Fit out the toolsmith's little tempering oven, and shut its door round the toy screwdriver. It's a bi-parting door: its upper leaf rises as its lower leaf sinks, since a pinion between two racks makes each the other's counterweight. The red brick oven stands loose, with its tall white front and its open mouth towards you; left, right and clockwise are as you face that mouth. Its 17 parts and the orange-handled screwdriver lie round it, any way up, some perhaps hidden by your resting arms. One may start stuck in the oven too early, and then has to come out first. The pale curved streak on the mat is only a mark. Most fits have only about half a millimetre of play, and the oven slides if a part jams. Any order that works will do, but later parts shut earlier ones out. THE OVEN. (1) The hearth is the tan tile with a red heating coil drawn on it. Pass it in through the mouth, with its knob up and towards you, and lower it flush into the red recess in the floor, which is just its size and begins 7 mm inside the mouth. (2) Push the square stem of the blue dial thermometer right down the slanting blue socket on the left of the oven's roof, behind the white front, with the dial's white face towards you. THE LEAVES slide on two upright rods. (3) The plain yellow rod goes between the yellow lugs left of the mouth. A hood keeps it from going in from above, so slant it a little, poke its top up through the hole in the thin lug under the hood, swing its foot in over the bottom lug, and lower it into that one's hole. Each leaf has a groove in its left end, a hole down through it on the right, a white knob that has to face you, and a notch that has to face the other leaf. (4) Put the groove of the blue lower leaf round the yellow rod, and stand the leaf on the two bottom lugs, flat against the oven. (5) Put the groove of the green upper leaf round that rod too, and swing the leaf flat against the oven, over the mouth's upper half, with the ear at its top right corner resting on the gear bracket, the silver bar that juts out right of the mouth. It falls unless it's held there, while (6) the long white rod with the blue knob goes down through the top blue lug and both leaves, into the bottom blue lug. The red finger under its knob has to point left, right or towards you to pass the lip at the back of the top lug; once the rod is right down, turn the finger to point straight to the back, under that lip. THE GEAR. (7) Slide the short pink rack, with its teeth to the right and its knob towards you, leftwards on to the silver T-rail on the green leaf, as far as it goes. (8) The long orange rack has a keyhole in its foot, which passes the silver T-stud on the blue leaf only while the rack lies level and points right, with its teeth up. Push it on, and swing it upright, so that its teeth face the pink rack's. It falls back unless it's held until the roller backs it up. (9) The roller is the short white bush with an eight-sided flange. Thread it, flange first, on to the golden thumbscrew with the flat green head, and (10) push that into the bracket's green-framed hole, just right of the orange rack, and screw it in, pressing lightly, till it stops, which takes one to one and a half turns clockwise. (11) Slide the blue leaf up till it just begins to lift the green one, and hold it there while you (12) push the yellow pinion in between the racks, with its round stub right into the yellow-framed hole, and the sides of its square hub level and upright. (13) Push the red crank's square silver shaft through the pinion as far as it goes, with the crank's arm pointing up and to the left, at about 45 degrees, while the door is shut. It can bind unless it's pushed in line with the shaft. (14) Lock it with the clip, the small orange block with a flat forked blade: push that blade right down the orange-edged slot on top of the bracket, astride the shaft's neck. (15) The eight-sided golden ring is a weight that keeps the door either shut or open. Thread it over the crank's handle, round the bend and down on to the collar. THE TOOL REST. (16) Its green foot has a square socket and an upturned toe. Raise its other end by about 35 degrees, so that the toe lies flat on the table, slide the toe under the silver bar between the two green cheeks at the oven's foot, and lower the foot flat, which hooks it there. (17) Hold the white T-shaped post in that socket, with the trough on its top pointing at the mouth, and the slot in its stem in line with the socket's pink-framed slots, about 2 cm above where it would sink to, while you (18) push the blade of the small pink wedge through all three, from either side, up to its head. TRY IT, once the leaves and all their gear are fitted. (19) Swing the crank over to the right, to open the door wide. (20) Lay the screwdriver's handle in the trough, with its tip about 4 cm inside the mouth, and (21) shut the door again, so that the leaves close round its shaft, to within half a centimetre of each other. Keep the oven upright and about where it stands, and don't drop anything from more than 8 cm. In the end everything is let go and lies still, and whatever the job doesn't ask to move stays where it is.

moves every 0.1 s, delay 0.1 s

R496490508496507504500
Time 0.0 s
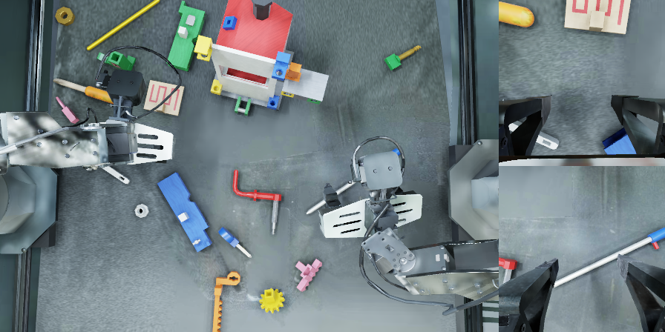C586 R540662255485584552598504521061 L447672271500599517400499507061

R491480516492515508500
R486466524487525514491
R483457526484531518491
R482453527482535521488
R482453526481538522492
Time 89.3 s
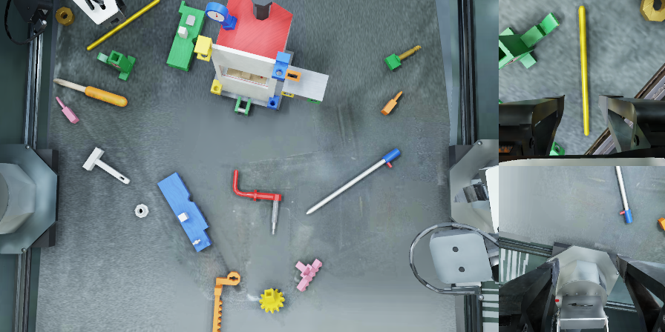C586 R571627240496600499471500596059 L432668333501600500558499418034

R502507499500501496500 L496503502
R502507499500501496500 L496502501
R502506499500501496500 L496502500
R502506499500501496500 L496501500
R502507499500501496500 L496501500
R502507499500501496500 L496502500
R502506499500501496500 L496502500
R502507499500501496500 L496501500
R502507499500501496500 L496502500
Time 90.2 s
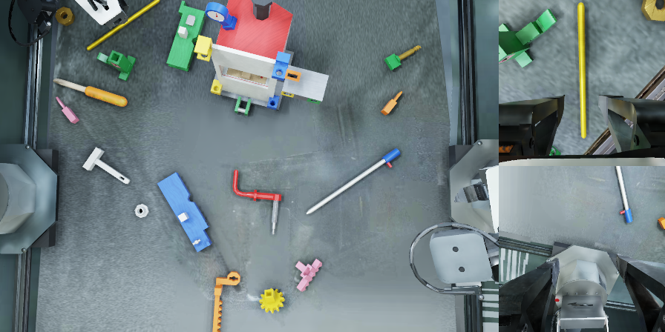C586 R571627240497600499471500596059 L432669334501600501559500419034

R502507499500501496500 L497501500
R502507499500501496500 L497501500
R502507499500501496500 L497501500
R502507499500501496500 L497501500
R502507499500501496500 L498501500
R502507499500501496500
R502507499500501496500
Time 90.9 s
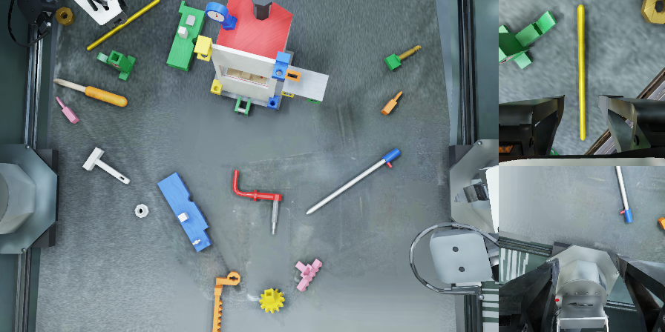C586 R571627240497600499471500596059 L432670334500600500560500420034

R501506499500501496500
R501506499500501496500
R502507499500500496500
R501507499500501496500
R501507499500501496500
R501507499500501496500
R502507499500501496500
R502507499500501496500 L499503500
R502507499500501496500 L500506501
R501507499500500496500 L499508500
R501506499500501497500 L499508500
R502507499500501496500 L499507500
R501506499500501496500 L499507499
R501507499500501496500 L499506500
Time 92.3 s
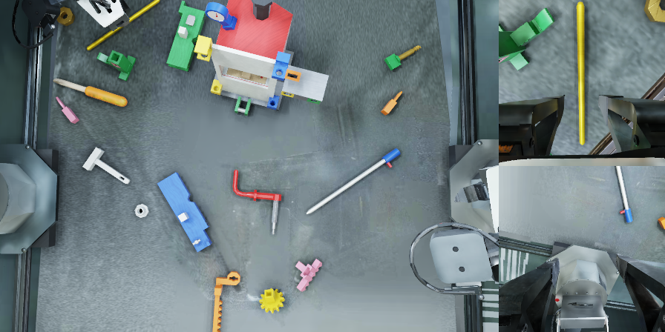C586 R571627240497600499471500596059 L432672334500600500560500420034

R502507499500500496500 L499507498
R502507499500501496500 L498506500
R501506499500501497500 L499506499
R502507499500501496500 L498506499
R502507499500501496500 L499505499
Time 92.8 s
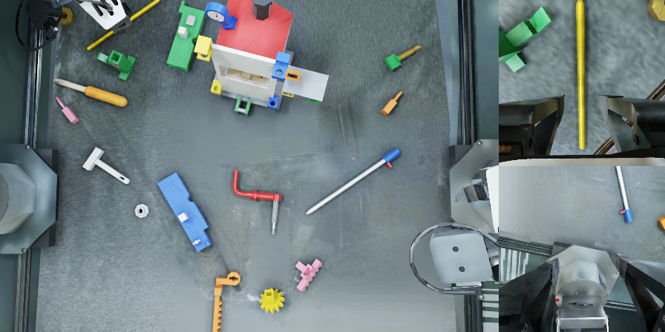C586 R571627240497600499471500596059 L432674334500600500560500420034

R501507499500501496500 L499505499
R501507499500501496500 L499505499
R502507499500501496500 L498505499
R501507499500501496500 L498506499
R501507499500500496500 L499506499
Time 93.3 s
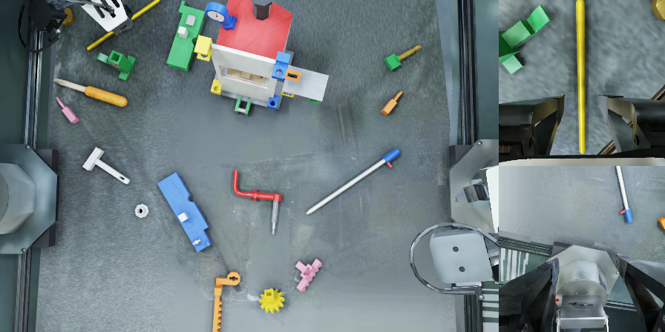C586 R571627240497600499471500596059 L432676334500600500560500420034

R501507499500501496500 L499505499
R501507499500501496500 L499503499
R501507499500501496500 L498502499
R501507499500501496500
R502507499500501496500
R501506499500501496500
R501507499500500496500
R501507499500501496500
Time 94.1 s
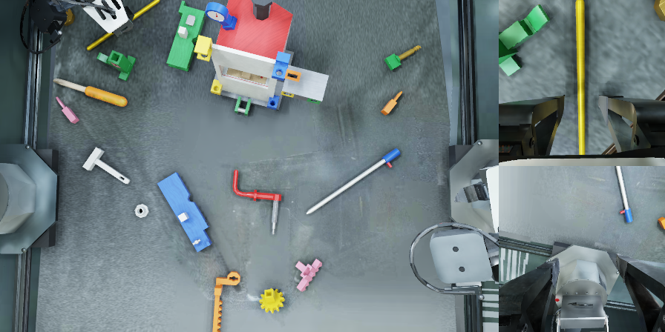C586 R571627240497600499471500596059 L432678334500600500560500420034

R501507499500501496500
R501507499500500496500
R501507499500501496500
R501507499500501496500
R502507499500501496500
R501507499500500496500
R501507499500501496500
R501507499500501496500
R501507499500500496500
R501507499500501496500
R502507498500501496500
R502507499500500496500
R501507499500500496500
R502507499500501496500
R501507499500501496500
R501507499500500496500
R502507499500500496500
R501507499500500496500
R502507499500501496500 L500500500
R501507499500501496500 L500502500
R502507499500501496500
R501506499500500497500 L500502500
R501507499500500496500 L500504500
R502507499500501496500 L501503500
R501507499500501496500 L500503500
R501507499500500496500 L500504499
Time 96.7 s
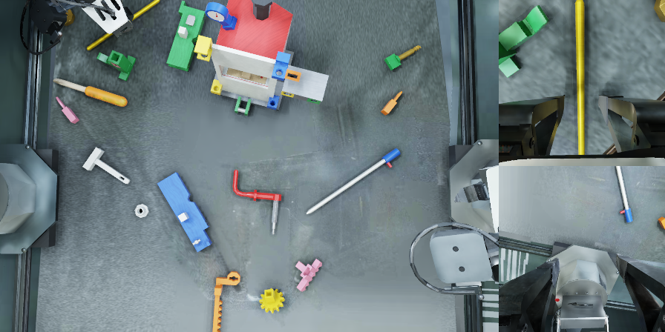C586 R571627240497600499471500596059 L431678334500600501560500420034

R501507499500500496500 L500504499
R502507499500501496500 L500503499
R501507499500501496500
R501507499500500496500
R501507499500500496500
R502507499500501496500
R501507499500501496500
R502507499500500496500
R502507499500500496500
R502507499500501496500
R501507499500501496500
R502507499500500496500
R501507499500501496500
R501507499500501496500
R501507499500500496500
R501507499500500496500
R501507499500500496500
R502507498500501496500
R501507499500501496500
R501506499500500497500
R502507499500500496500
R502507499500501496500
R501506499500501497500
R502507499500500496500 L500499501500500500466
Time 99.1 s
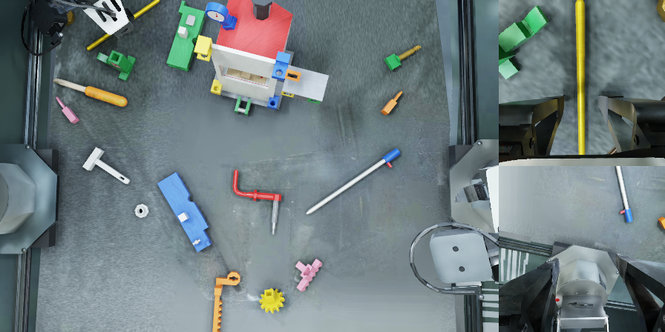C586 R571627240497600499471500596059 L431679334500600500560500420034

R502507499500500496500 L500499501500500500466
R501507499500500496500 L501500500500500499480
R502507499500501496500 L500500500500500500494
R501507499500501496500 L501499501500500500494
R501506499500500497500 L500500500500500500494
R501507499500500496500
R501507499500501496500
R502507499500500496500
R502507499500500496500
R501507499500501496500
R501506499500501497500
R501507499500500496500
R501507499500500496500
R501507499500501496500
R502507499500501496500
R501507499500501496500
R501507498500500496500
R501507499500500496500
R501507499500500496500
R501507498500500496500
R502507499500501496500
R501507499500501496500
R501507499500500496500
R501506499500500497500
R501507499500501496500
R501507499500501496500
R501507499500500496500
R501507499500500496500
R502507499500501496500
R501507498500501496500
R501507499500500496500 L500489500
R501507499500500496500 L500479500
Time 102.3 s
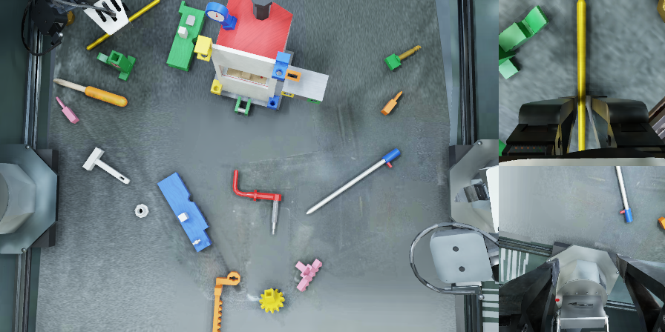C586 R571627240497600499471500596059 L431679334500600500560500420007

R501507499500500496500 L503466496505507504493
R501506499500500496500 L506457494511514507493
R501507499500501496500 L515453479516523513493
R501507499500501496500 L519454464519529518493
R489507504503500497500 L524459454522534520493
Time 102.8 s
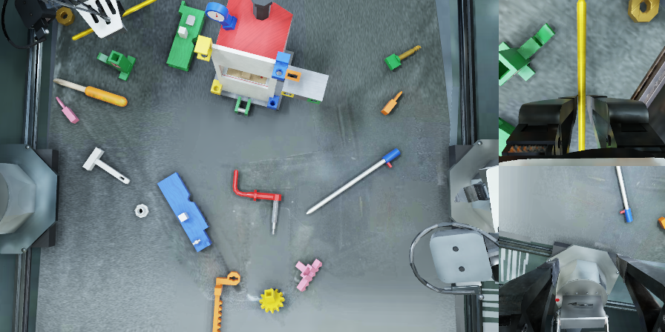C586 R571627240497600499471500596059 L433665329489599512544516412007

R477507510505498497500 L524464452523535521493
R457506517510496498500 L524470453523535522493
R446505523515495499500 L524474455523534522493
R437505527519493500500 L524479458523535522493
R434505529521491501500 L525481460523535522493
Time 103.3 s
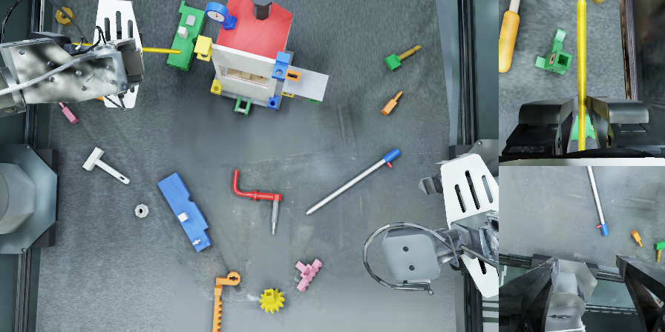C586 R557627246496599513465487593059 L446652308475582551486549414007

R433504530523490501500 L526485464523535522493
R433503530524490502500 L526489465524534523493
R432504529525490502500 L527494468524534523493
R432503528525489502500 L527496470524534523493
R433503528525488502500 L528500474524535523493
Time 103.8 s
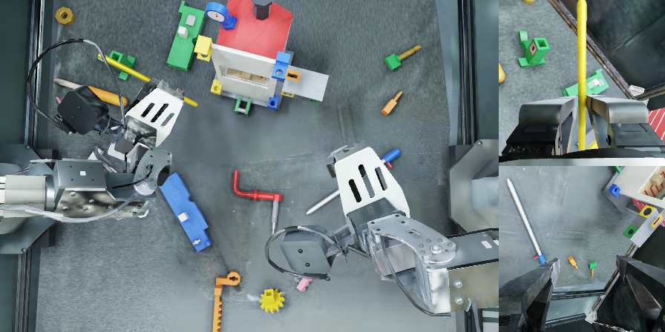C586 R527628258488588545454455576059 L458647292488553584432557454007

R433502529524489502500 L528503477524535523494
R434503529523490502500 L528507481524535523494
R434502530521491502500 L529509485524535523494
R443501529517494502500 L528511493524535523494
R452500526512497502500 L528513499524535522494
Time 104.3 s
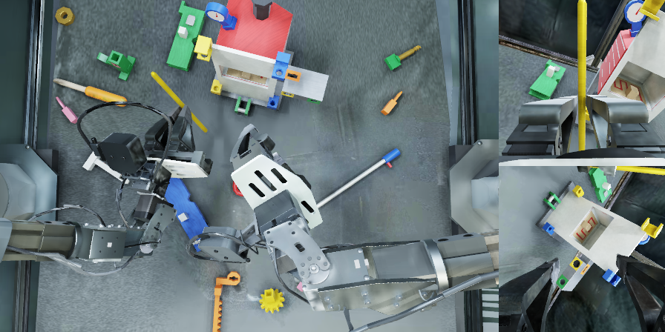C586 R498628268474568568445431548059 L470650284523524594407535514007

R472500518507499501500 L523511510520529519494
R487501511503500501500 L518509518517524516494
R497500506 L511505523510514510494
R499500505 L508503523506507506494
R500501505 L504502513503503503494
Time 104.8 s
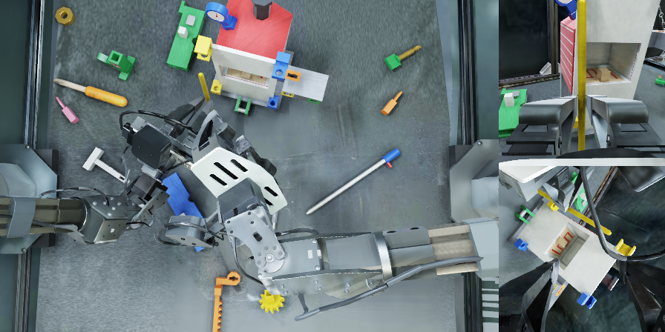C586 R488628272471562573445427540059 L479654290551512585414506551007

R500501504 L501501505502502502494
R500501504
R500501504
R501501505
R500501504
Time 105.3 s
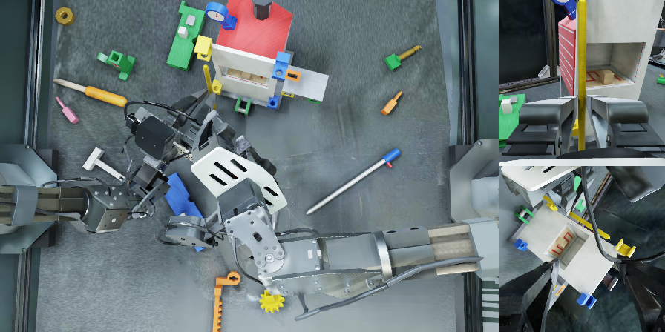C586 R488628272470562573445427540059 L480654292553512584415504552007

R500500504
R501501505
R501501504
R501501504
R501501504
R501501504
R501501504
R501501504
R501501504
R501501504
R501500504
R501501504
R501500504
R501500503
R500501502
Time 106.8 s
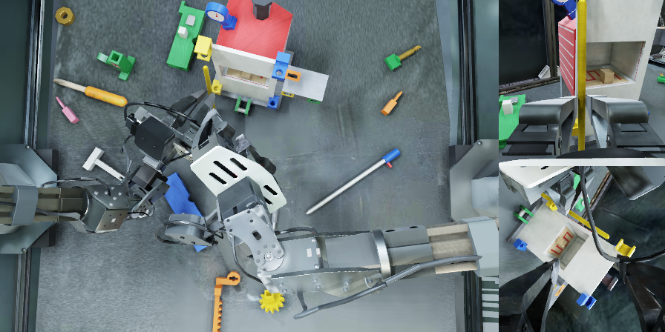C586 R488628272471562573445427540059 L479654292553511584415503553007

R500501502
R501501503
R500501502
R501501503
R500501502 L500499501
R501501503 L500498503
R500500502 L501496503
R500501502 L501496503
R500500502 L501495503
R500500502 L501494503
R501500503 L501493503
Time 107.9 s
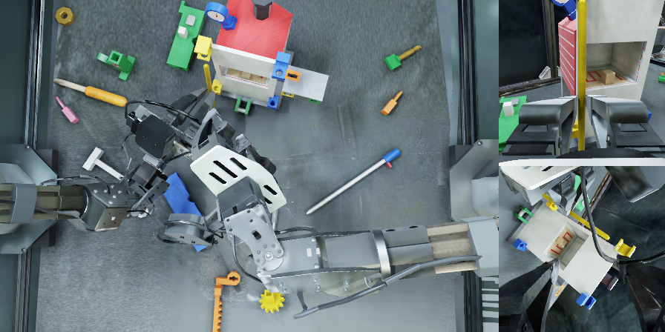C586 R488628272471562573445427540059 L479654293553512584415502553007

R501501502 L501494503
L501494504
L501494503
L502494503
L502494502
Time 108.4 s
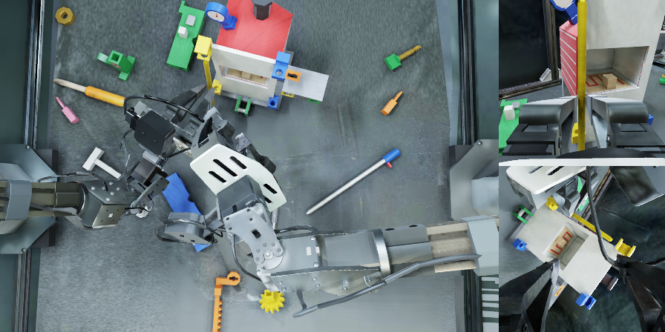C586 R488628273471562573445427540059 L480652294553512584415502553007

L501495502
L501495501
L501496501
L501497501
L501496501
L501497500
L501496500
L501497500
L501497500
L501497500
L501496500
L501497500
L501497500
L501497500
L501496501
L501496500
L501497500
L502497500
L501496500
L502497500
L501497501
L501497500
L501497500
L501497500
L501497500
L501496500499500498494
L501495500
L501494501
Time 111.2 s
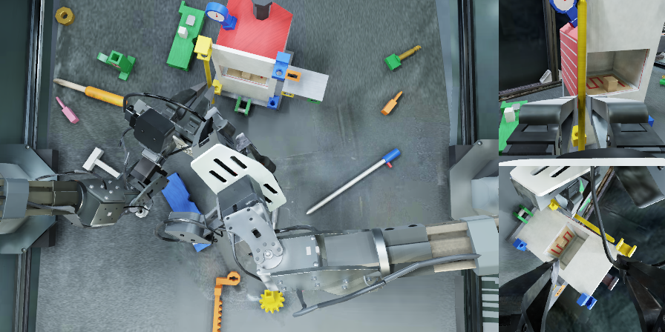C586 R488628273471562573445427540059 L480652295553512584415502553007

L502495501
L501494501
L502494500
L501494501
L501494501
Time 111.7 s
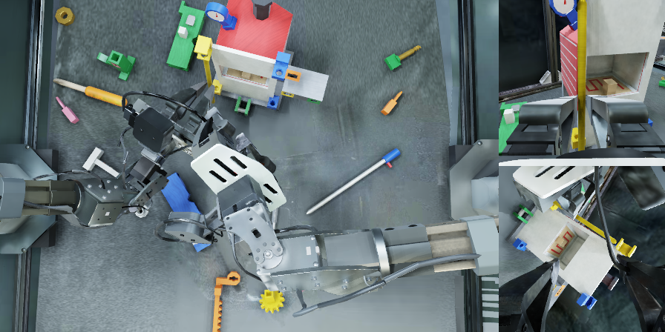C586 R488628273471562573445427540059 L480651295553512584415503553007

L501493501
L501493501
L501495501
L501495501
L501495501
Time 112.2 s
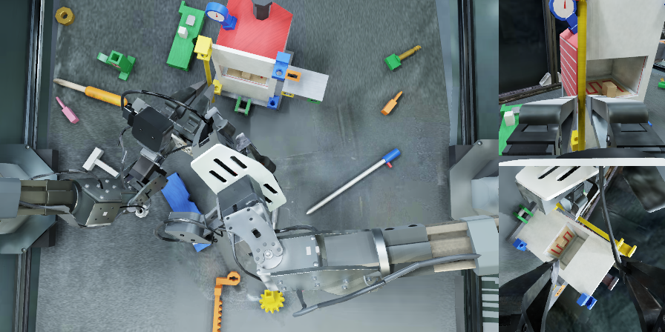C586 R488628273471562573445427540059 L480650295553512584415503553007

L501494501
L501494501499500498494
L502493501
L501493501
L502492501
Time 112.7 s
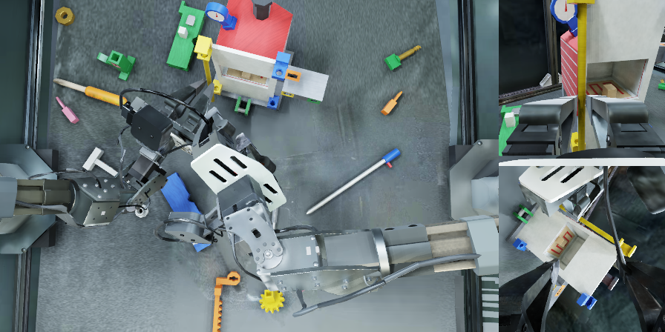C586 R488628273471562573445427540059 L480649295553512584415503553007

L502493500
L502493501
L502493500
L502493500
L502493501
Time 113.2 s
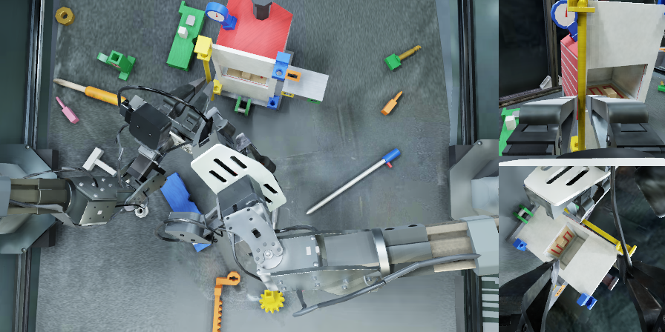C586 R488628273471562573445427540059 L480647295553512584415503553007

L501493501
L502494500
L501493501
L502492501
L502493500
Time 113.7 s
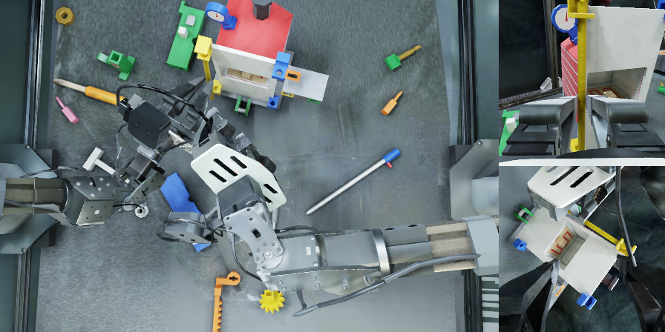C586 R488628273471562573445427540059 L480646295553512584415503553007

L502493500
L502492501
L503493500
L502494500
L503494500
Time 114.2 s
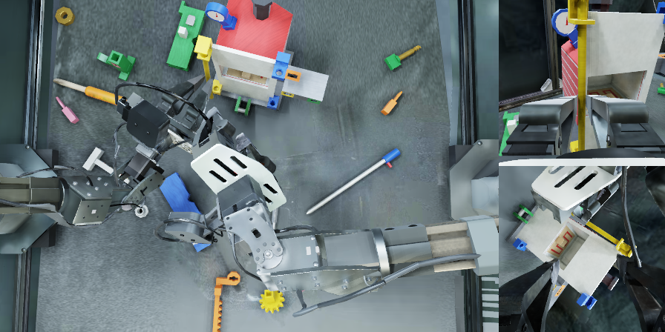C586 R488628273471562573445427540059 L480645295553512584415503553007

L502495500
L503495500
L502495500
L502495500
L503495500
L502495500
L502495500
L502495500
L503495500
L502496500
L502495500
L502495500
L502495500
L502496501
L502496500
L502496500
L502496500
L502497500
L502497500
L502497500
L502497500
L502497500
L502497500
L502497501501499498493
L502497502502499498493
L503498502505500498493
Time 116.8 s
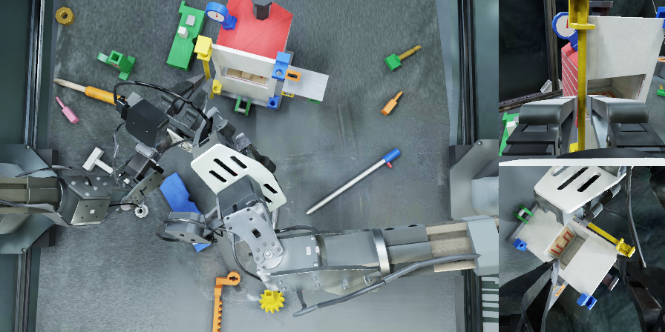C586 R488628273471562573445427540060 L480644295553512584415504553007

L503498504507500497493
L503498505508500497494
L503498505508500497494
L502499504506500498494
L502501503505500498494
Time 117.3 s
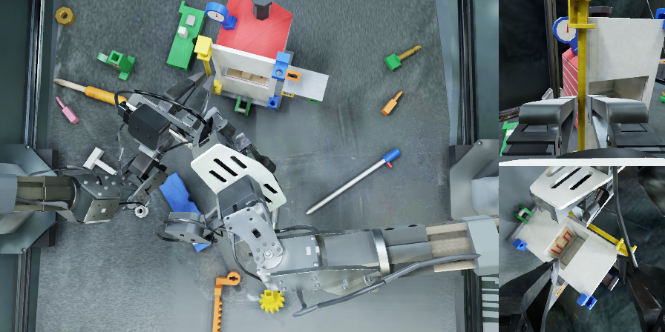C586 R488628273471562573445427540060 L480644297553503585415501553007

L502501502503500498494
L502501501
hold
hold
hold
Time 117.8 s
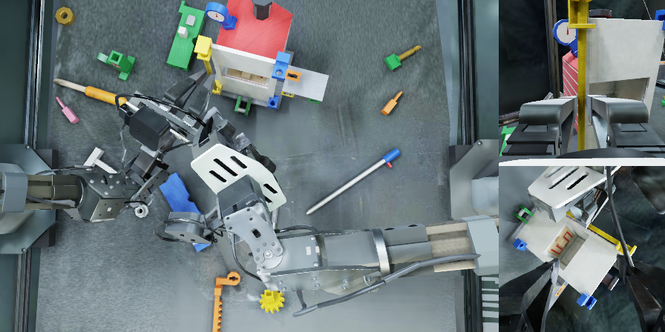C586 R488628273471562573445427540060 L480644297553500585415501553007

hold
hold
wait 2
L500502500
L500503500501500499494
L500503500
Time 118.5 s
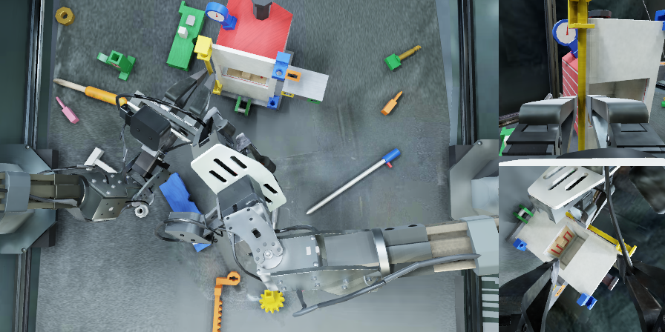C586 R488628273471562573445427540060 L481644298553498585415501553007

L500503499
L499502500
L499503499
L499502499
L499503499
L499502499
L498503500
L499502499
L499502499
L499502499
L499502499
L499502499
L499502500
L499503500
L499502500
L499502500
L499502500
L499502500
L499502500
L499502500
L499502500
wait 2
L499502500
L499504500
L499503499
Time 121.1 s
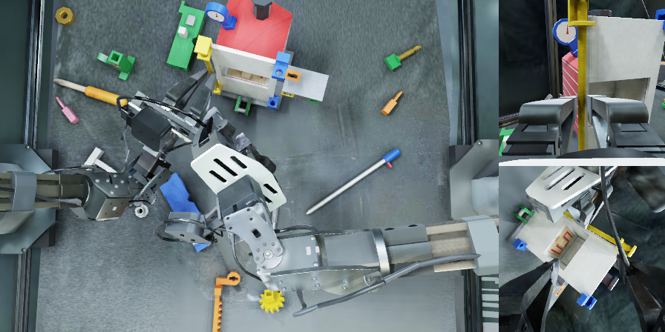C586 R488628273471562573445427540060 L481645298553497585415501553007

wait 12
L500501500
hold
L501502500
L500503500
L500502500
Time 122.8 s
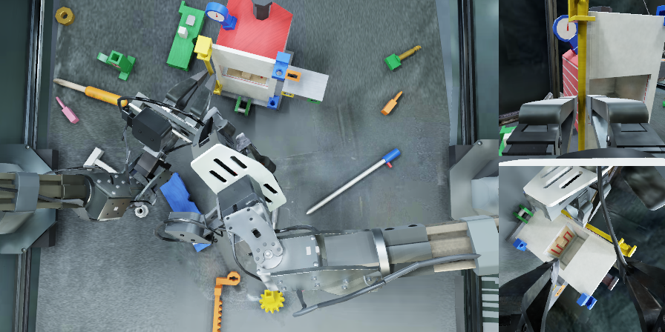C586 R488628273471562573445427540060 L481646298552498585415501552007

L500501500
L501502500
L500502500
L501503500
L501503500
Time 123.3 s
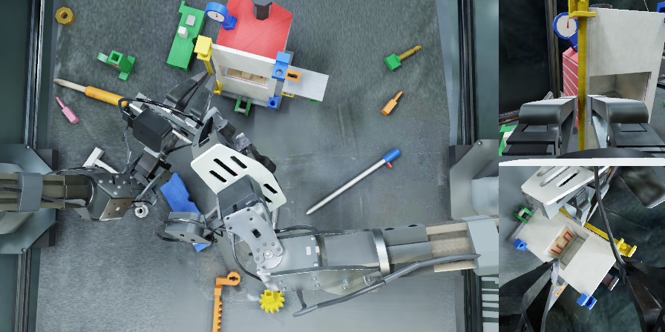C586 R488628273471562573445427540060 L481646298552497585415501552007

L500504500
L501504500
L501503500
hold
hold
